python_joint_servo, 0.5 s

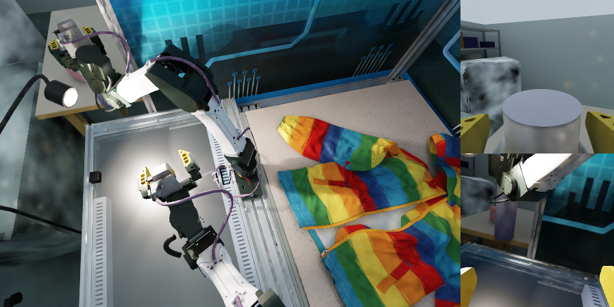R joints 112 134 87 53 12 -13, -229 300 179, -20 97 10, 97 18 19, 93. L joints 148 118 79 53 32 -9, -425 709 280, -37 90 22, 93 37 2, 75. Camera -129 -4 749, 11 45 -89, 97 -24 0
right.servo_j([1.962, 2.334, 1.516, 0.919, 0.214, -0.225])
right.gripper.move(0.093)
left.servo_j([2.581, 2.065, 1.381, 0.934, 0.560, -0.160])
left.gripper.move(0.075)

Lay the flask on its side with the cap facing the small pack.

left.servo_j([2.576, 2.076, 1.392, 0.960, 0.563, -0.166])
left.gripper.move(0.074)
